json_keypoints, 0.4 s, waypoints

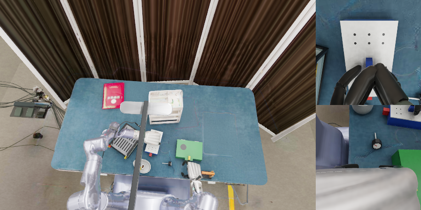R 216 -190 57, 11 68 -73, 99 -7 9, 40, tips -15 95 118, -32 123 143, -31 74 86, -43 74 67, -58 71 57. L 384 4 39, -9 1 -100, -18 -98 1, 23, tips 19 96 115, 44 113 140, 34 77 77, 47 83 63, 62 81 51. Camera 10 -39 1320, 45 3 -89, 8 -100 1
{"right": {"points": [202.8, -270.9, 144.5, 186.7, -187.5, 54.7, 245.9, -191.8, 59.8], "thumb": [-14.9, 94.6, 117.5], "index": [-32.1, 123.4, 143.3], "middle": [-31.1, 74.0, 86.0], "ring": [-42.6, 74.3, 67.0], "little": [-58.4, 71.2, 57.3]}, "left": {"points": [395.4, 2.6, 158.0, 380.4, -17.8, 38.7, 388.2, 25.0, 38.3], "thumb": [19.1, 96.3, 115.4], "index": [44.0, 112.7, 140.4], "middle": [33.7, 76.9, 77.0], "ring": [46.7, 83.4, 62.7], "little": [61.6, 81.0, 51.5]}}

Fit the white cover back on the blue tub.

{"right": {"points": [202.9, -271.0, 144.5, 184.2, -187.5, 54.3, 248.5, -192.2, 59.9], "thumb": [-14.7, 94.8, 117.0], "index": [-32.1, 122.7, 143.1]}, "left": {"points": [377.2, 3.7, 189.6, 369.6, -20.2, 69.4, 378.8, 31.3, 69.9], "thumb": [19.4, 96.0, 116.0], "index": [44.2, 114.3, 141.0]}}
